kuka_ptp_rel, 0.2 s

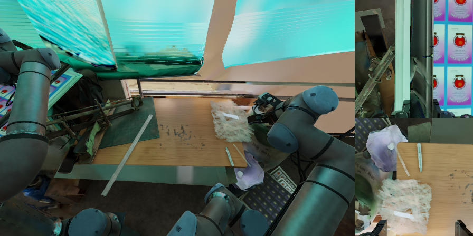R joints 45 -127 111 -94 -71 -42, 369 -385 419, 47 0 -88, -1 100 -1, 87. L joints 109 -81 69 -92 -79 36, 523 697 436, 16 26 -95, 24 93 29, 32. Camera -79 -6 959, 65 -1 -76, 1 -100 2

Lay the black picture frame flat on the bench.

L: PTP_REL {A1 -0.02, A2 -0.03, A3 0.08, A4 -0.05, A5 0.00, A6 -0.02}
L: GRIP(0.0)
